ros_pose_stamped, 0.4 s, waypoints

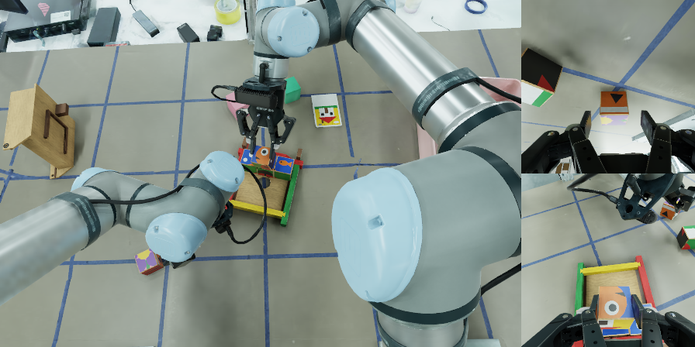R 537 -4 127, -63 14 -76, 33 94 -10, 45. L 327 230 64, -26 56 -79, -91 -42 0, 65. Camera 177 -20 801, 41 3 -91, -2 -100 -4
right_pose: {position: {x: 0.5374, y: -0.0040, z: 0.1273}, orientation: {x: -0.174, y: -0.923, z: -0.009, w: 0.344}}
right_gripper: {position: 0.0449}
left_pose: {position: {x: 0.3274, y: 0.2300, z: 0.0641}, orientation: {x: -0.796, y: 0.510, z: 0.276, w: 0.175}}
left_gripper: {position: 0.0651}

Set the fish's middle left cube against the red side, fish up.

right_pose: {position: {x: 0.5142, y: 0.0386, z: 0.1126}, orientation: {x: -0.123, y: -0.890, z: -0.059, w: 0.435}}
right_gripper: {position: 0.0054}
left_pose: {position: {x: 0.3272, y: 0.2301, z: 0.0642}, orientation: {x: -0.795, y: 0.510, z: 0.277, w: 0.175}}
left_gripper: {position: 0.0648}
